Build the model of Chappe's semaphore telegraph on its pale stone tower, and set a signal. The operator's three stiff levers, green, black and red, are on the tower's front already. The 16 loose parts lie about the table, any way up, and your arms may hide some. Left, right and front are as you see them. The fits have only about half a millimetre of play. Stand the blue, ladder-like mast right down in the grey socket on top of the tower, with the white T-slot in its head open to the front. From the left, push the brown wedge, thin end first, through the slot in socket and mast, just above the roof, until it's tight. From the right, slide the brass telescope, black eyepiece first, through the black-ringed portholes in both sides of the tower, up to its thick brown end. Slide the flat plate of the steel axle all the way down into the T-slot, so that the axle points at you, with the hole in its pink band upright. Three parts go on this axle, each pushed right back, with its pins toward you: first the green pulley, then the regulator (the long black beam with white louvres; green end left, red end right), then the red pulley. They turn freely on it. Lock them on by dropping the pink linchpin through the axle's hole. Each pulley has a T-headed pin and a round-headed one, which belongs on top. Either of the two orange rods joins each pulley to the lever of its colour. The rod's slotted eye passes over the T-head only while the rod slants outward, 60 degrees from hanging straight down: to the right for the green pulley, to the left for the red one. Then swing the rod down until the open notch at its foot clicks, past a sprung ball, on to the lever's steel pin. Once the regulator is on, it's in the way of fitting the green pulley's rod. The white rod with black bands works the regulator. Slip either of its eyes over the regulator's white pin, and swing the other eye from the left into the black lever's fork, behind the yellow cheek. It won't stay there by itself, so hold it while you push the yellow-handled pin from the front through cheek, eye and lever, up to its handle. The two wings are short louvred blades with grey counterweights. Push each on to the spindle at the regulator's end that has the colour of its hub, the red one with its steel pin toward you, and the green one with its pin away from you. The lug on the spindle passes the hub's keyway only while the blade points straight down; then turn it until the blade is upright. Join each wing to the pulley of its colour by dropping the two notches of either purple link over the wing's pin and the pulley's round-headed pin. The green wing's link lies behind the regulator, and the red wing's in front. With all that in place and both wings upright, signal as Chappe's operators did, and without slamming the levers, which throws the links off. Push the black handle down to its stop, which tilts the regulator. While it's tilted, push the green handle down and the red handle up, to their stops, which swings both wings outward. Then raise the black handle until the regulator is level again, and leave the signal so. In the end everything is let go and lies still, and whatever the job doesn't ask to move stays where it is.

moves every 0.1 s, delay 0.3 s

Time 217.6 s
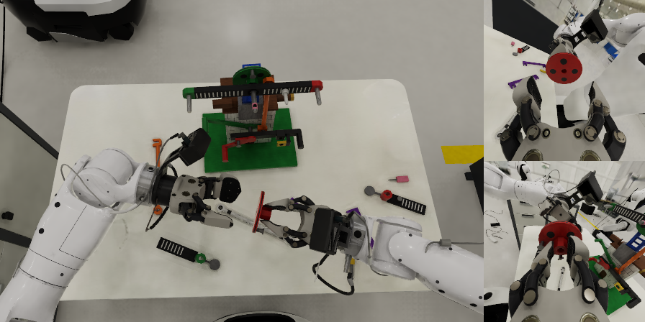C567 R509663290403493521522481596023e634647234 L497659294597504478485440421089e407657234

hold
R501500500498502502490 L497500501502497501500
R503500500496503505490 L493499502503494501500
R506498499493505509490 L485498504505490501500
R510498501491507511490 L479499506507487502500
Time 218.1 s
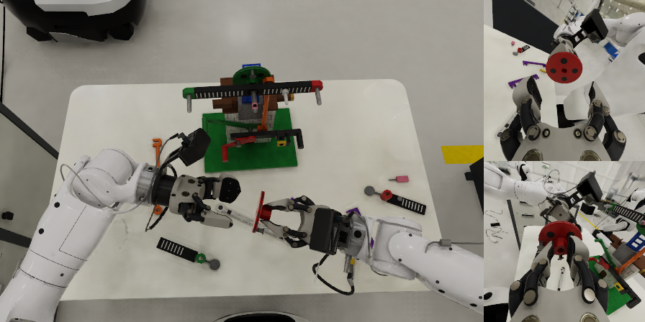C567 R509663290403492522523481596023e634648234 L497659294598505479486440421089e406657233

R513498502489507512490 L473499508508485503460
R514497505489507513490 L470499509508484503460e486501467
R515496507490508513490 L468499510507484503462e488501467
R515496508490508513490 L466499511507485502481
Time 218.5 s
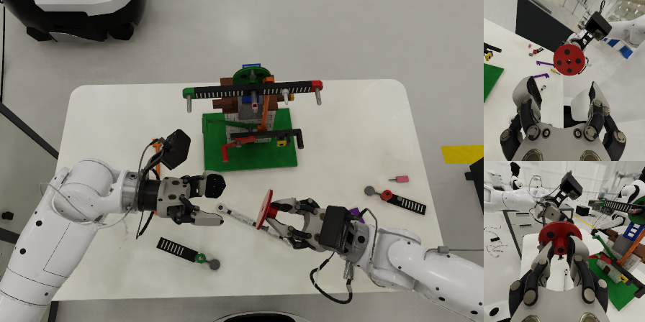C567 R512662291407483531532496594023e634649231 L489659296599509495501447415084e401656225

R509497504493504508490 L478499506505491501492
R507497505494504507490 L478500506505491502500
R510494508492506510490 L472500509507488502500
R507496506494505508490 L476500508505490502500
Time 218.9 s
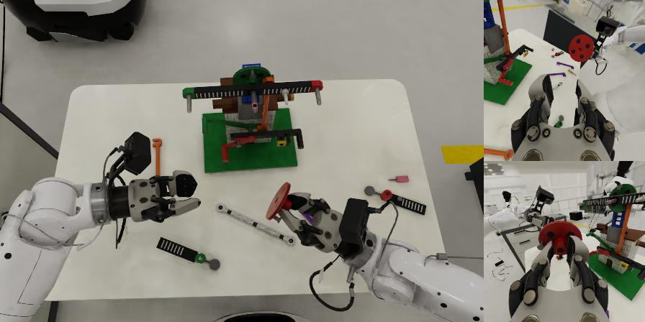C567 R517661294414474544541516590023e635650227 L477659300598513518522456413042e396655212

R506495507494505508490 L476501507504491502500
R507494510492506511490 L470499510506488502500
R505494507494504509490 L475500508505490502500
R503494508493505509490 L476500507505490502500
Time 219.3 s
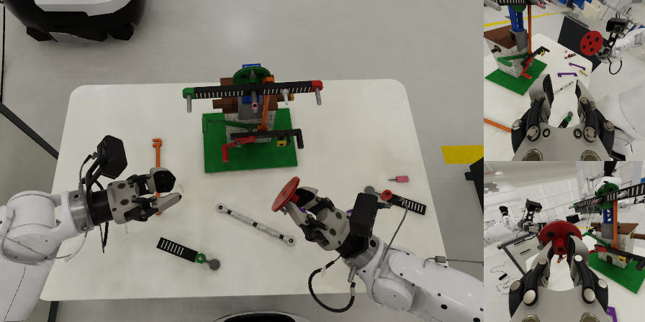C567 R520660297421470553545530584023e635652226 L467659303594514532535463414041e394654205

R504493512491507511490 L471499511507487502500
R501494508494504508490 L477500508505490501500
R500494509494504509490 L477500507505490501500
R500493514491507512490 L471499511507487502500
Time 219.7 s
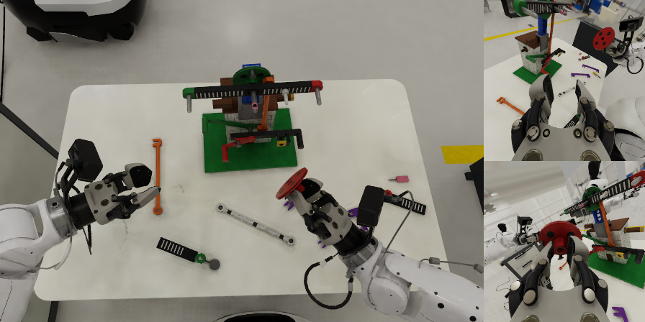C567 R522658301430467564547546575023e633654225 L455659307586514549551472418041e394654198

R497492516489508513490 L468499511508484503500
R494490516490508513490e478525499 L471499510508484503500
R491490516490508514490e472528500 L476498508509484502500e512511482
R489491516489508514490 L480498507509484502500e513511483
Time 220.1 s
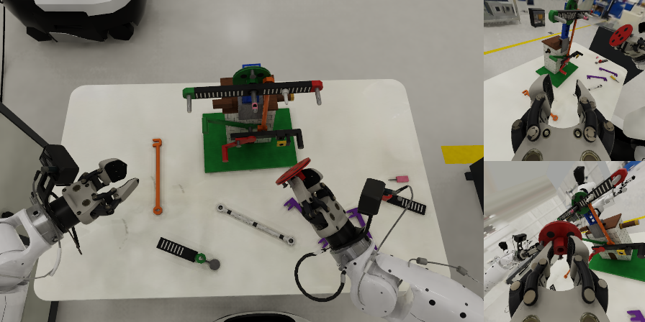C567 R522656306441467574546561564023e628660226 L444660311575512564565481427041e397658192

R488492517490508514490 L488499503507486502500
R486492517490508514490 L492498502507488502500
R485494517489508514490 L497498501505492502500
R484493517490507514490 L500498500503494501500
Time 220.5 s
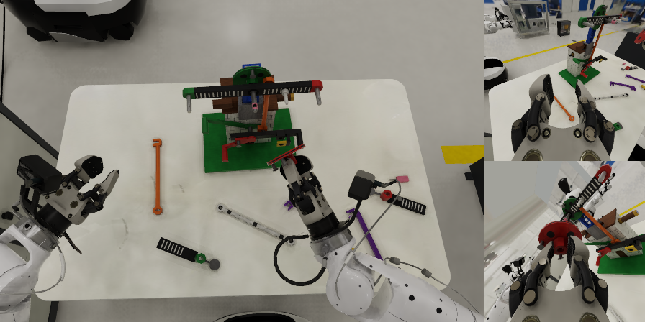C567 R518652313457470585540579547023e617670226 L434660314557507582582492443041e403663185

R484494517490508513490 L502497499502497500500
R485494516490508512490 L502498499
R490494510494505508490 L501498500
R493496509495504507490 L501498500
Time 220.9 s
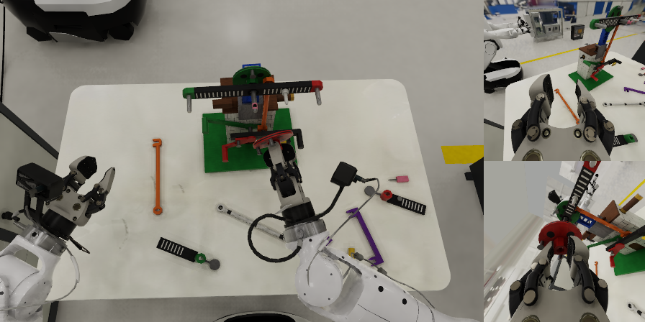C567 R512650320472479594528591529023e600679228 L432660314547503588588497453041e408666181

R494497510494505508490
R492496509495505508490
R495497507497503505490
R497498506496503504490
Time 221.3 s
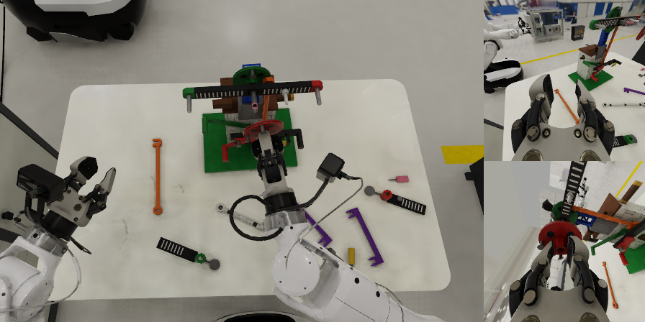C567 R507649325482487597518597517023e587682230 L432660314547503588588497453041e408667181

R498498507496504505490e478501498
R496497506496504506490
R497500505496503505490
R499499505496503505490
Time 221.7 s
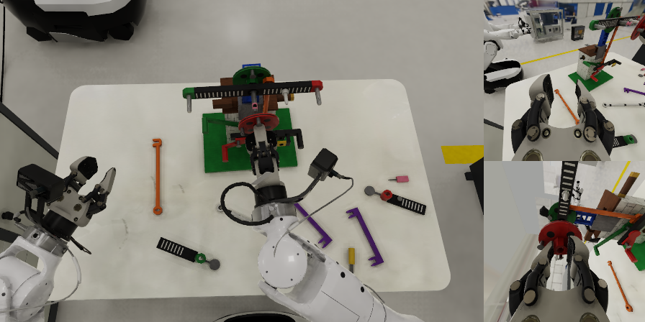C567 R505648328488492599511599509023e577683230 L432660314547503588588497453041e408667181

R500500505496503505490
R500499503498502503490
hold
hold
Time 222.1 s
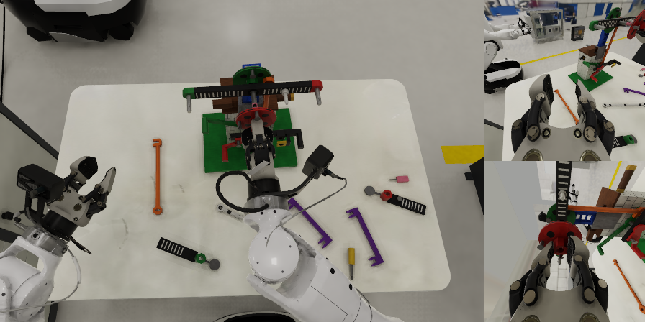C567 R504648330493497600504600503023e570683229 L432660314547503588588497453041e408667181

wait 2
R500500503
R500500507
R500498505
R499498504
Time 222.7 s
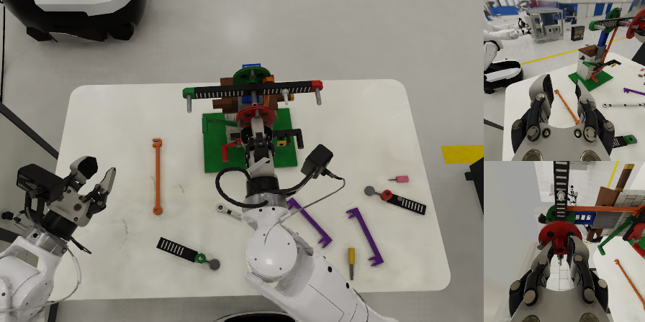C567 R504648331494499600502600501023e568683229 L432660314547503588588497453041e408667181

R498498505
R499498506
R499498505
R499499505
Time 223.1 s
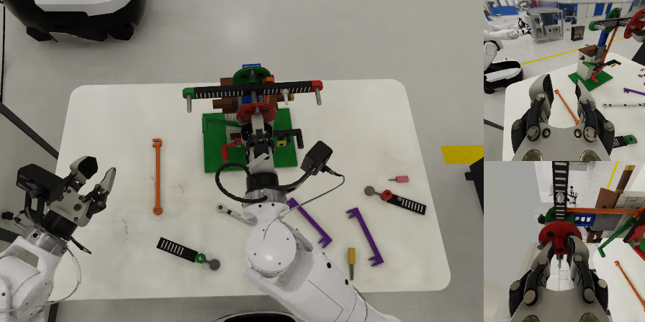C567 R504648333494499600503600501023e568682230 L432660314547503588588497453041e408667181

R499499506
R499499504
hold
hold
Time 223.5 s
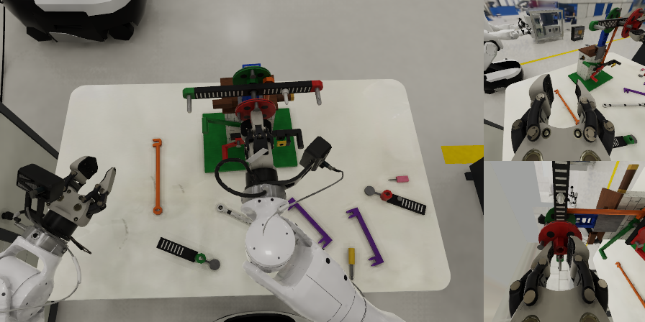C567 R504648335494499600502600502023e567682231 L432660314547503588588497453041e408667181

hold
R500499506
R499500512
R500499513
R499499511
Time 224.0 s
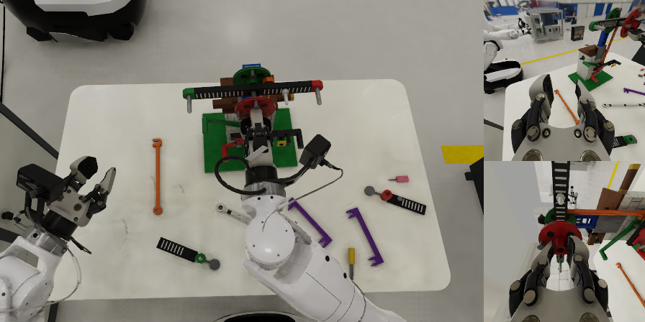C567 R504648336494499600502600502023e567681232 L432660314547503588588497453041e408667181

R499500509
R500500507
R500499506501499500490
R500499507
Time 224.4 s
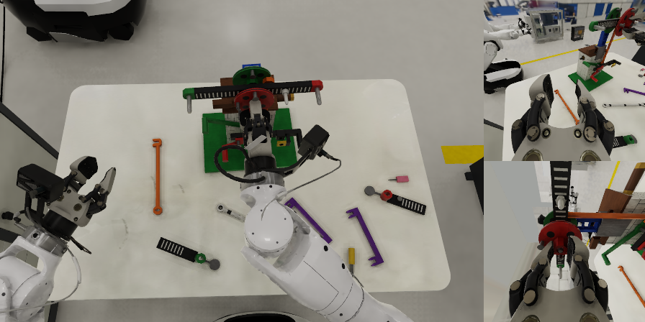C567 R503648340494498600502600502023e566680235 L432660314547503588588497453041e408667181

R500500505
R501500504
R501500504
R501499503
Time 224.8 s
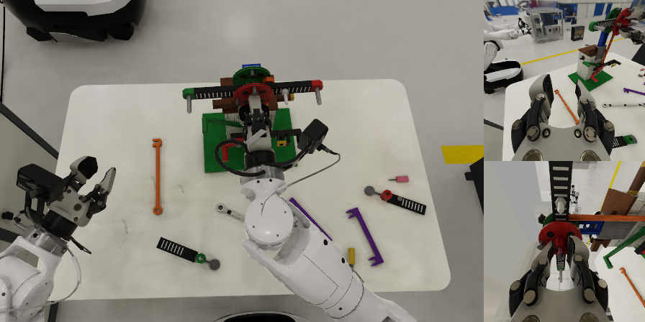C567 R503647343493498600502600502023e566680236 L432660314547503588588497453041e408667181

hold
hold
hold
R500500500
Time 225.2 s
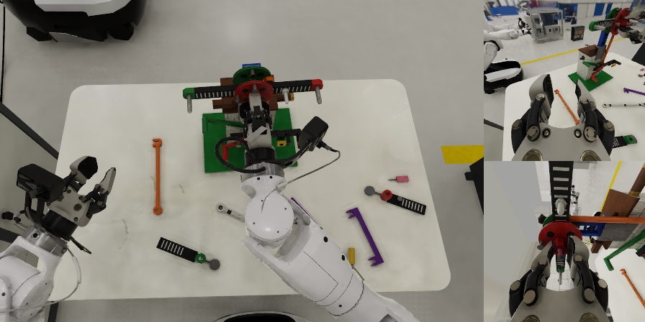C567 R503647344493498600502600503023e566679237 L432660314547503588588497453041e408667181

hold
R500500500500500500514
R500500500500500500507
R499500500500500500505
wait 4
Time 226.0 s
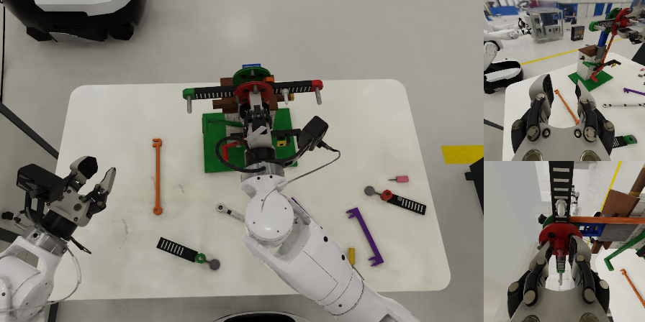C567 R503647344493498600502600503030e566679237 L432660314547503588588497453041e408667181

R500500493
R501500487
R501501478
R502502473
R502503476496496500500
R503503483493491500500
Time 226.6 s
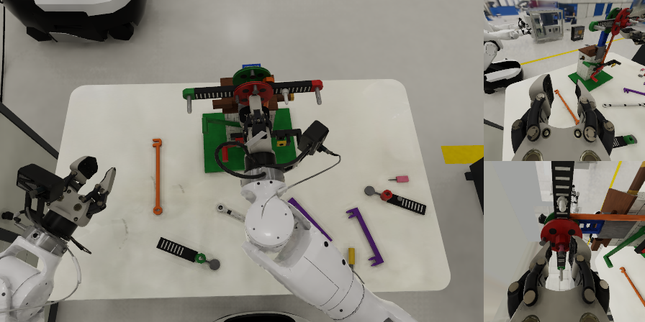C567 R503647341493497600502600503030e567680235 L432660314547503588588497453041e408667181

R509504488490488501500
R515507489488487501500
R522508491488487502504
R526510492488487503500
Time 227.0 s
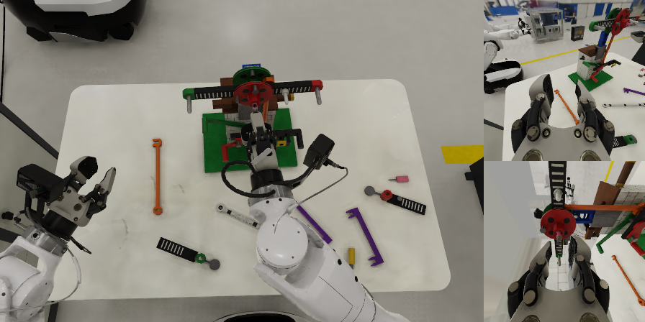C567 R504649332484505599503600495030e572683230 L432660314547503588588497453041e408667181

R531513494488489503500
R534515495488489503500
R524510498493494502500e531495500
R525509499493496502500e533492501
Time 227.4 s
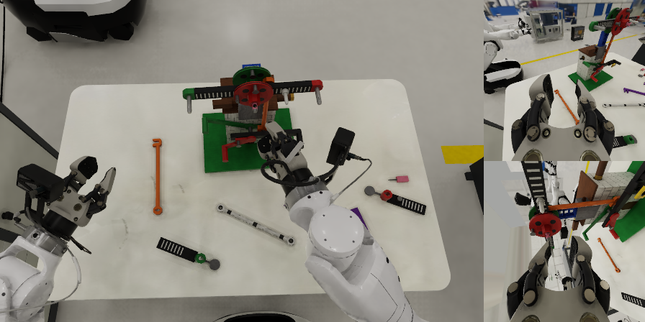C567 R512653328465523591504597477033e582683228 L432660314547503588588497453041e408667181

R526514496490492502500
R529511499492494502500
R529513500492495502500
R531518498489494502500e541482498
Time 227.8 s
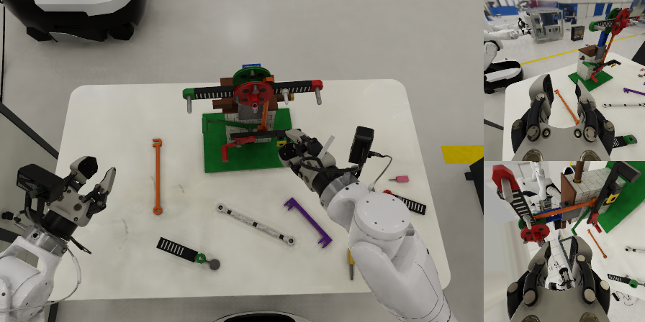C567 R522658327453534582504593464033e595681227 L432660314547503588588497453041e408667181

R534518500489495502500e543478499
R534516501490497502500
R534517500489497502500
R534519500488497501500e536472500
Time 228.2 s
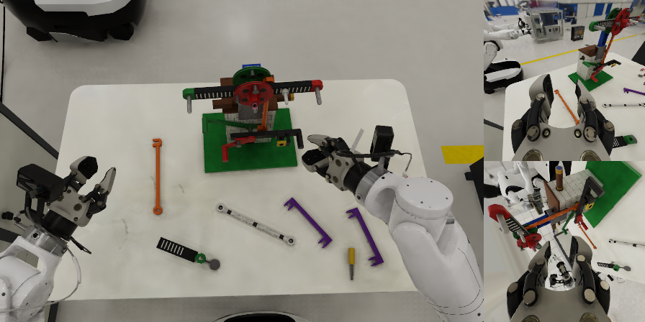C567 R534664326445543572505587452033e608676227 L432660314547503588588497453041e408667181

R522511501493499500500e528476502
R521511501493500499500
R525516498489499500500
R534518501488500500500e525471502
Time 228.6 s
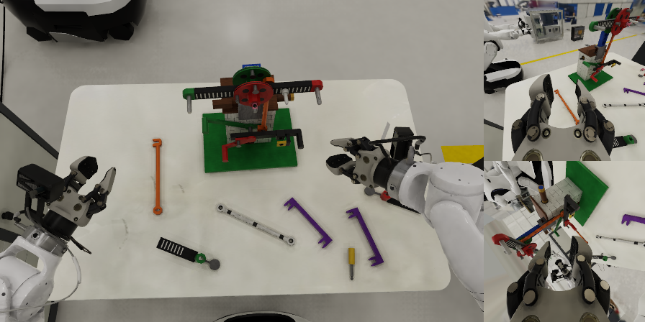C567 R546670327441551562505579439033e622666227 L432660314547503588588497453041e408667181

R522511501493500499500
R522512501493501498500
R525516499490501498500e516475504
R534519501488503497500
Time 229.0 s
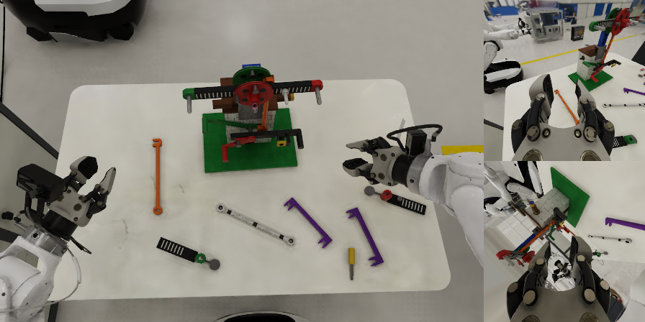C567 R556676328440559554506571429033e629658228 L432660314547503588588497453041e408667181

R521512500493502498500
R520512500493502497500
R526516500490502495500e511470509
R535520501489503493500
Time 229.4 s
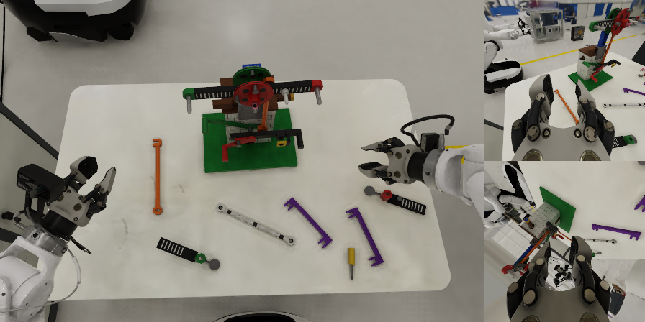C567 R566682328444568547507561421033e635649229 L432660314547503588588497453041e408667181

R534520500490504493500
R532521500489504492500
R530519500490503492500e503470515
R531519500490503491500
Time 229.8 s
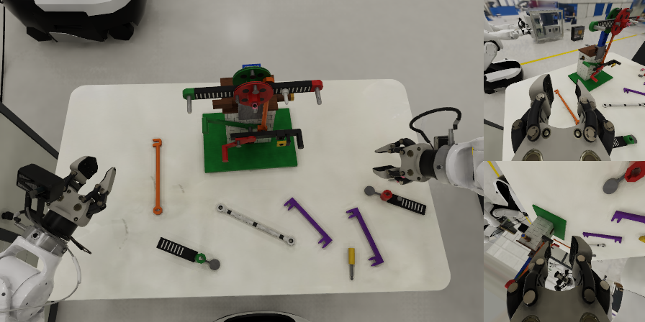C567 R577688329450577540508549413033e638639233 L432660314547503588588497453041e408667181

R532520500489504490500
R526516500491503491500
R524517500491502490500
R524518500490502489500
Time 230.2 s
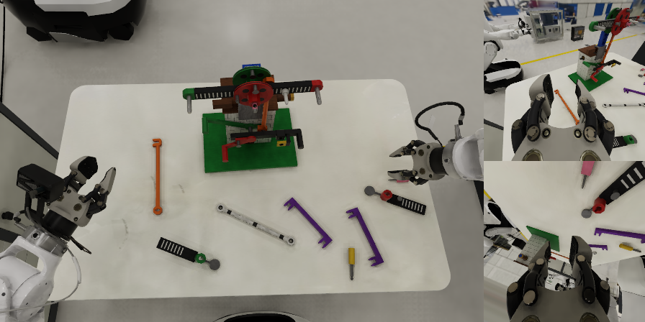C567 R588696330462587530508535407033e638628239 L432660314547503588588497453041e408667181

R520514500492502491500
R517512500493502491500
R515513499493502491500
R512511500494501492500
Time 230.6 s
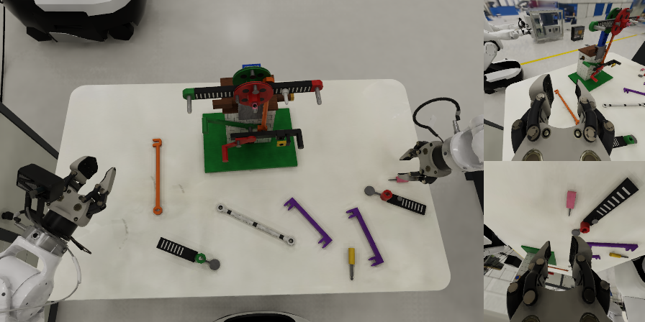C567 R597703330475595519509522403033e634619248 L432660314547503588588497453041e408667181

R511508499495501494500
R507507499495500494500
R505507499495500494500
R504506500495500494500
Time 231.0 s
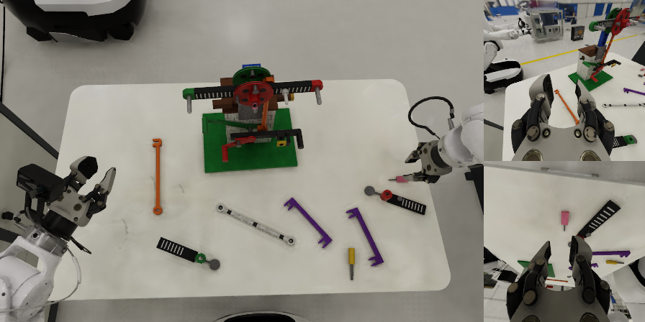C567 R602708331486598512509513401033e628614255 L432660314547503588588497453041e408667181

R505506500496501494500
R504504500497501496500
R503504499497500496500e486493511
R502504499497500495500
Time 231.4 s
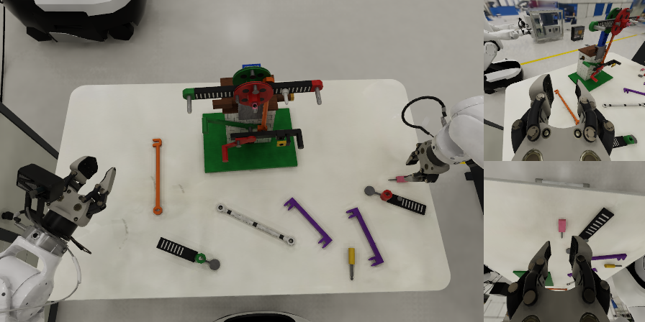C567 R604711331495600505509506401033e622610261 L432660314547503588588497453041e408667181

R501502500498500497500
hold
R501501499
R499502498
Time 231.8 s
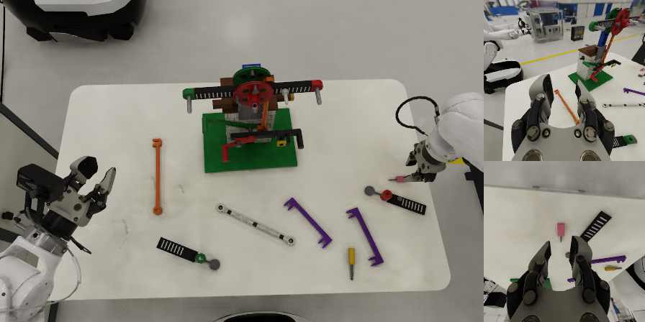C567 R605712331501600502509502400033e617609265 L432660314547503588588497453041e408667181

R499502498
R499501498
hold
hold
hold
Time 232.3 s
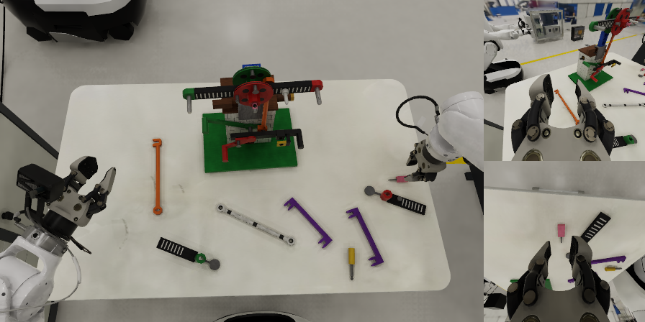C567 R605712331501600501509501400033e616609265 L432660314547503588588497453041e408667181

hold
R500509500
R501517500
R500523500
R499523501e487510509
R499518501e487506509
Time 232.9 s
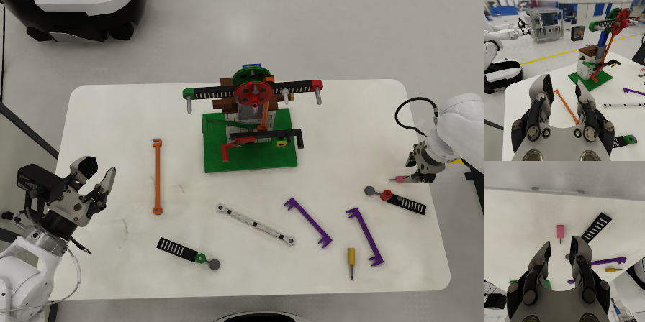C567 R605715330501600501509501400033e615610266 L432660314547503588588497453041e408667181

R502513499
R502507500500500500467
R500503500500500500467
R501500501500500500479
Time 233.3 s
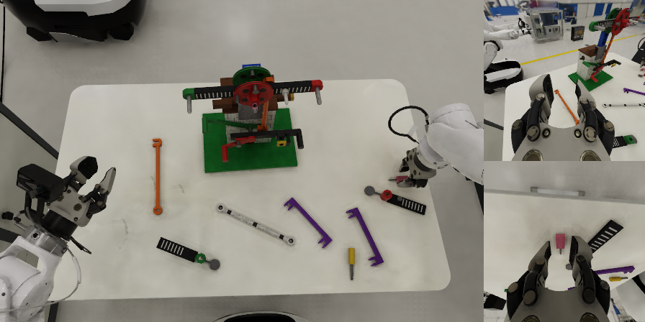C567 R605723331501600501509501400033e612613268 L432660314547503588588497453041e408667181

R500499501500500500486
R500500501500500500486
R500500501500500500486
R500493500
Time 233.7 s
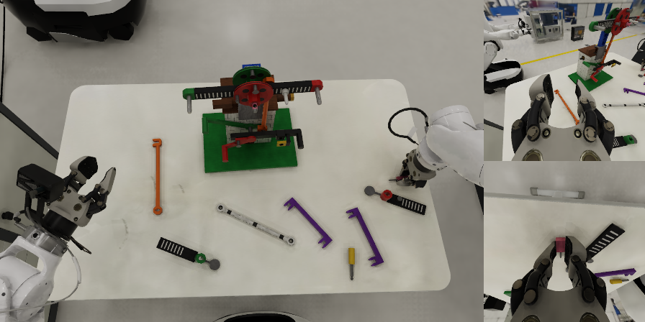C567 R605724330501600501509501400014e611614269 L432660314547503588588497453041e408667181

R500486500
R500478501
R500475501e498476499
R500478501e495478501
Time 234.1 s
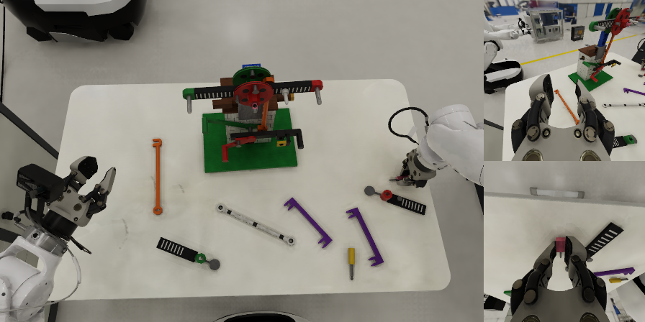C567 R605723330501600500509500400014e611613269 L432660314547503588588497453041e408667181

R501484501
R500492500
R500497500
hold
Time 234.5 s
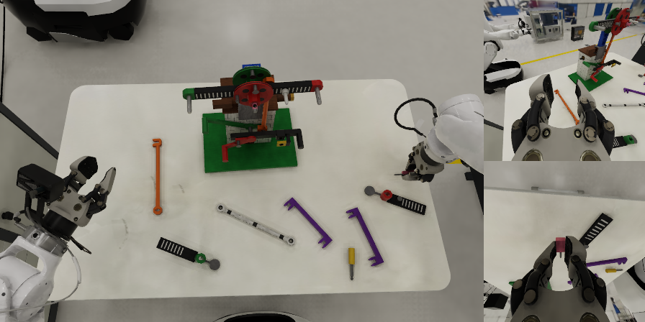C567 R605714331501600501509501400014e611606268 L432660314547503588588497453041e408667181

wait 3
R500497500502498498490
R499495500504496496490
R495488499507493493490
R492484498510490491490e498469493
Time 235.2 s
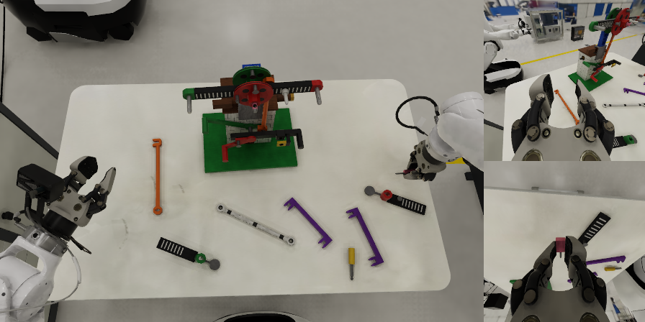C567 R605713331501600501509501400014e612604267 L432660314547503588588497453041e408667181

R484478496511489491490e496466492
R481476494510489489490
R474473495510489490490
R470471495510488490490
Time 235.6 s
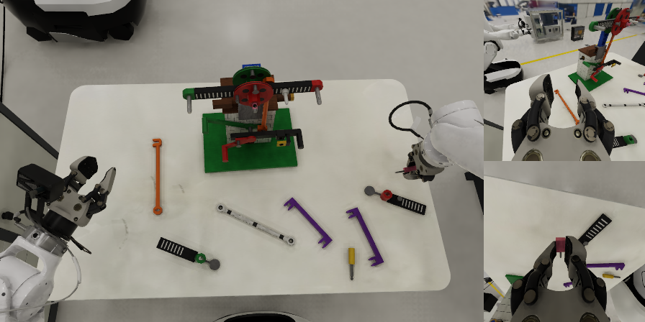C567 R603708331511598515520512403014e612595265 L432660314547503588588497453041e408667181

R466468495511488490490
R463467496511489490490
R458465497511489490490e487482496
R457464498511488490490e486484497
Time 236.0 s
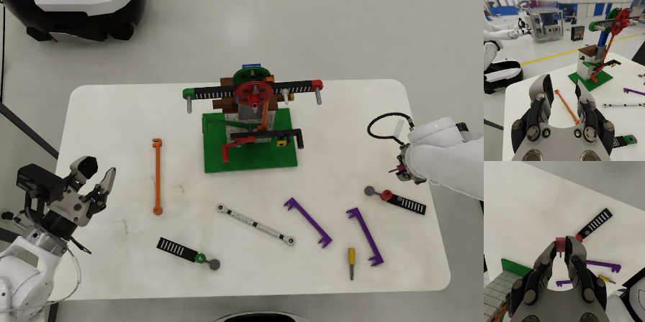C567 R593697328522592533538523410014e609584261 L432660314547503588588497453041e408667181

R454464499511488491490
R454464500510489491490
R454465501510489490490
R454464503511489490490
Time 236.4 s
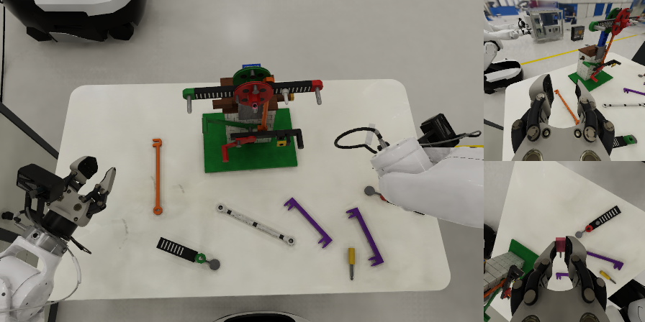C567 R577683326528581551555530422014e603576260 L432660314547503588588497453041e408667181

R453465504511489491490e474491501
R453465505510489491490e475494501
R453467505510489491490
R453466507511489491490
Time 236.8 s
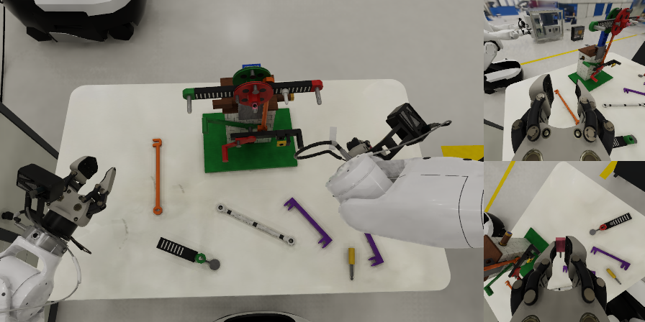C567 R559668327530568567570532437014e590569259 L432660314547503588588497453041e408667181

R453466509511490490490
R453466510511490490490
R454468511512489490490e469497496
R456469511512488490490
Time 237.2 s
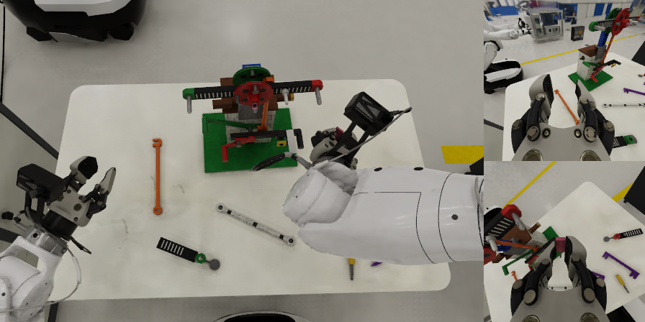C567 R541655328526553581583530453014e578566258 L432660314547503588588497453041e408667181

R459473511512488490490
R462475512512489491490
R469481510511490491490
R475486508509492492490
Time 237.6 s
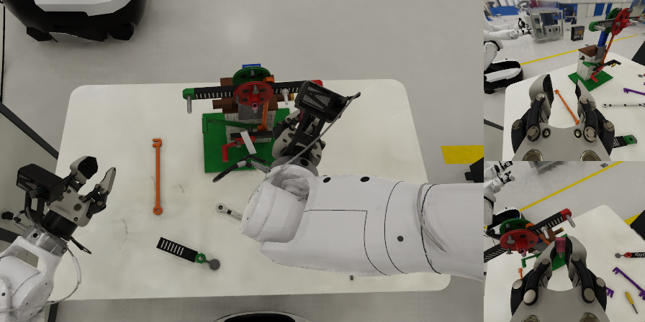C567 R523643332519535592593523472014e566565257 L432660314547503588588497453041e408667181

R482491507507494493490
R490495504504497497490
R492497503504496496490
R490497504506494495490
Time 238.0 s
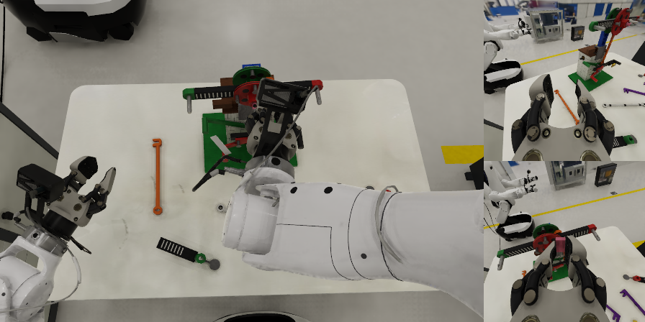C567 R512636335509519598598515488014e558566255 L432660314547503588588497453041e408667181

R491498504506495495490
R493499504504496496490
R494499503503497498490e502505506
R495501502504496496490e501508508
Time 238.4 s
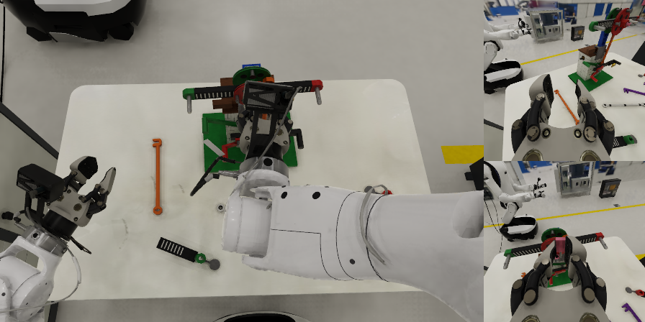C567 R508635337503512599599509496014e555567255 L432660314547503588588497453041e408667181

R494503502506494494490
R495504502506495495490
R497506501504496496490
R498505500503496496490
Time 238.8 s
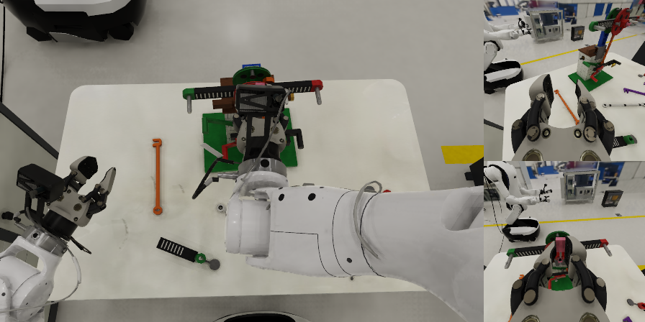C567 R506634338498505600600504502014e554569257 L432660314547503588588497453041e408667181

R500503500502498498490e503505505
R500502499e504504505
hold
hold
